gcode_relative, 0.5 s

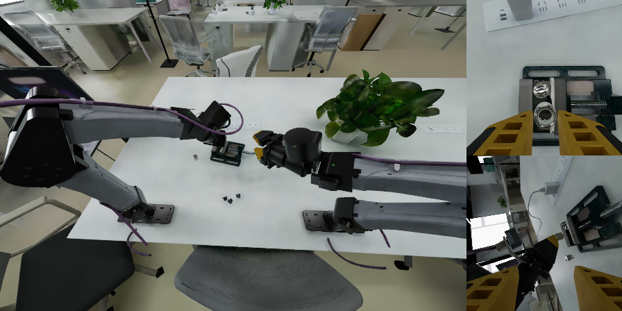R 222 -65 185, 72 59 -38, -33 -19 -92, 46. L 305 91 106, 57 -13 -82, -22 -98 0, 18. Camera -79 2 554, 55 4 -83, 4 -100 -2

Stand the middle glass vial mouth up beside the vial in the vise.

T1 G91 G1 X-0.9 Y0.9 Z-1.1 A-0.3 B0.0 C0.1 S45.9
T2 G91 G1 X1.5 Y-2.5 Z-0.3 A-0.6 B-0.2 C-0.1 S12.9
